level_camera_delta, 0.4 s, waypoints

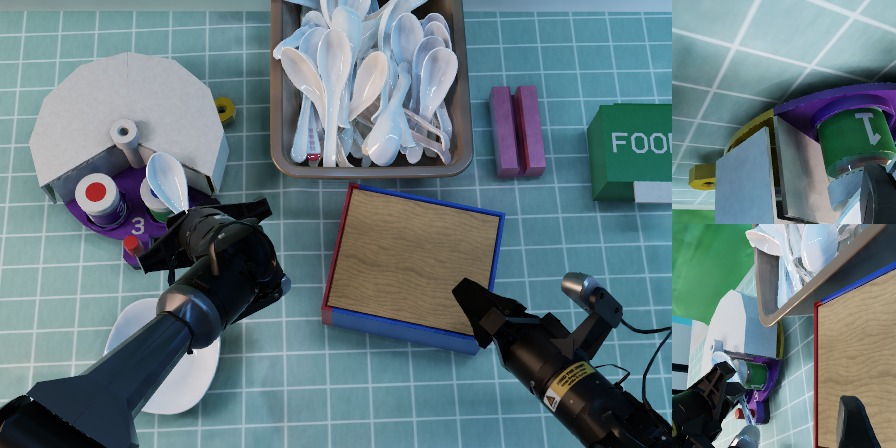R 141 882 233, -53 41 74, 53 84 -9, 29. L -161 946 333, -36 81 46, -87 -11 -49, 9. Camera 1034, 0 94 33, 100 0 0

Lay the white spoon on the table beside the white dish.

R529504505500506503501 L552526384502545492491
